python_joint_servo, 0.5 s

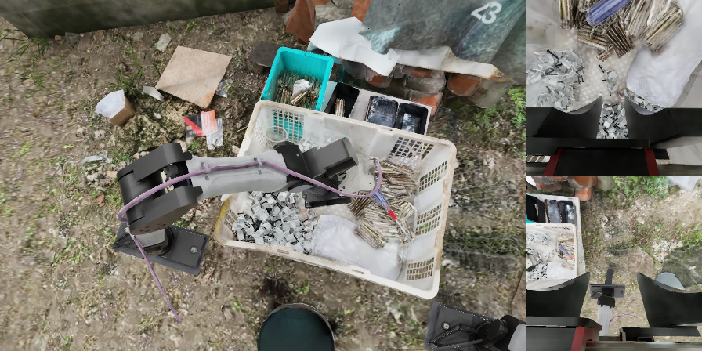R joints -11 85 111 -87 -6 -9, 276 -411 635, 49 1 -87, 0 -100 -1, 87. L joints -55 114 70 -25 12 13, 205 26 320, 3 -41 -91, -94 -32 11, 39. Camera 53 6 1196, 18 19 -97, 27 -95 -13
right.servo_j([-0.195, 1.485, 1.929, -1.517, -0.104, -0.157])
right.gripper.move(0.087)
left.servo_j([-0.965, 1.986, 1.219, -0.432, 0.212, 0.221])
left.gripper.move(0.039)

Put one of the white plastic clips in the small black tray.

left.servo_j([-0.970, 2.023, 1.170, -0.359, 0.200, 0.216])
left.gripper.move(0.040)
